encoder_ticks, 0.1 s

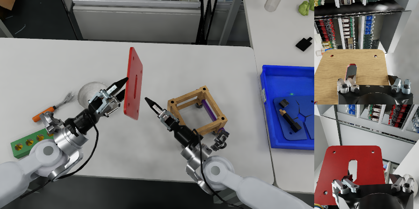R joints -23 46 -45 105 123 15 -14, 520 65 217, 63 76 14, 32 -9 -94, 88. L joints 23 -19 37 -114 -145 -2 30, 517 115 318, 65 -71 27, -31 8 95, 76. Camera 167 14 896, 45 3 -89, 7 -100 0
1789,2572,1535,3240,3451,2222,1883,88,2305,1833,2470,748,403,2031,2393,76

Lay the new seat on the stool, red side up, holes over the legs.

1789,2572,1535,3240,3451,2222,1883,88,2305,1833,2470,749,404,2031,2394,35
